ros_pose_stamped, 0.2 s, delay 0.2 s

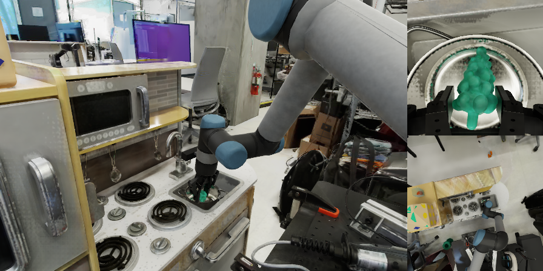R 690 -161 -17, 13 0 -99, -5 -100 -1, 40. Camera 225 394 496, 60 -71 -36, -76 -65 3
pose: {position: {x: 0.6899, y: -0.1611, z: -0.0174}, orientation: {x: -0.998, y: 0.023, z: -0.064, w: 0.001}}
gripper: {position: 0.0397}

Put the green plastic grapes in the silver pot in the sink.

pose: {position: {x: 0.6906, y: -0.1622, z: -0.0207}, orientation: {x: -0.998, y: 0.024, z: -0.064, w: -0.001}}
gripper: {position: 0.0000}
